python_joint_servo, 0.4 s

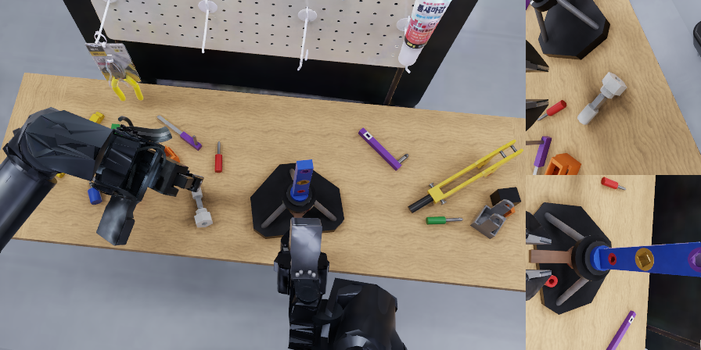R joints -5 -21 34 -132 -68 54 -76, 377 -47 233, 74 5 -68, 8 -100 1, 26. L joints -50 45 -42 -93 -66 -74 -42, 462 164 258, 25 -37 -90, 41 88 -25, 28. Camera 136 -7 1164, 36 4 -93, 11 -99 0
right.servo_j([-0.094, -0.366, 0.602, -2.303, -1.194, 0.940, -1.324])
right.gripper.move(0.026)
left.servo_j([-0.865, 0.781, -0.737, -1.631, -1.150, -1.294, -0.729])
left.gripper.move(0.028)

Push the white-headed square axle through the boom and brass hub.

right.servo_j([-0.078, -0.349, 0.582, -2.308, -1.179, 0.967, -1.312])
right.gripper.move(0.027)
left.servo_j([-0.931, 0.693, -0.869, -1.428, -0.831, -1.153, -1.120])
left.gripper.move(0.031)
